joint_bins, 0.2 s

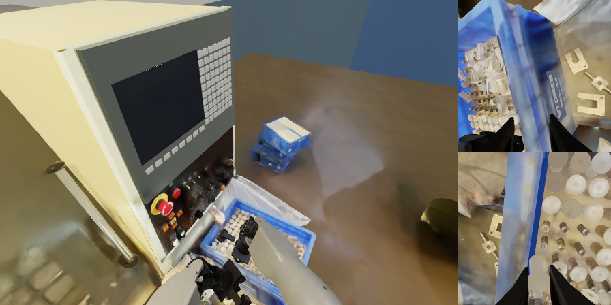R joints -20 -1 31 60 46 -43 64, 555 46 166, -1 26 -96, 91 -39 -12, 19. L joints 2 27 -34 -94 -57 -23 52, 447 42 224, 18 -55 -82, -58 62 -54, 32. Torso joints -45. Base. Camera 155 61 1049, 76 1 -65, -1 -100 -3

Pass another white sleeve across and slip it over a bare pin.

127 129 127 124 128 130 126 37 128 128 128 128 128 128 128 91 128 128 128 128
